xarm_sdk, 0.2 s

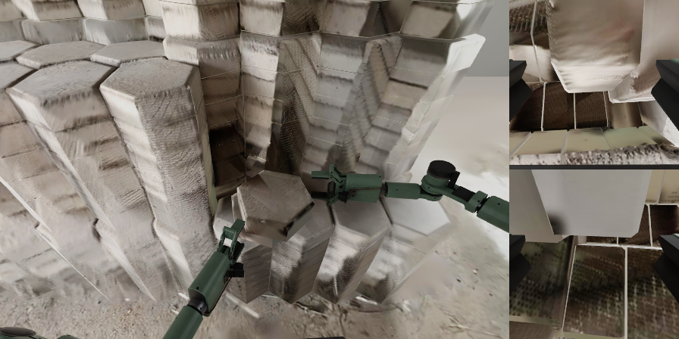R 632 -209 628, 26 96 -12, 3 12 99, 75. L 466 12 632, 89 -44 -11, -10 5 -99, 73. Base. Head -4 42. Camera 103 -7 1171, 75 -4 -66, -5 -100 0
right.set_servo_cartesian([632.4, -208.9, 628.3, 96.9, 0.1, 165.0])
right.set_gripper_position(849)
left.set_servo_cartesian([465.6, 12.1, 632.4, -96.3, 0.2, -116.0])
left.set_gripper_position(827)
base.move(0.0, 0.0, 0.0)
head.move(-4.0, 42.0)

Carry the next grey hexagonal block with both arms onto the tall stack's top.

right.set_servo_cartesian([632.0, -197.8, 630.1, 98.5, -0.1, 165.3])
right.set_gripper_position(850)
left.set_servo_cartesian([473.9, 10.2, 628.4, -98.5, 0.0, -115.8])
left.set_gripper_position(850)
head.move(-3.9, 41.9)
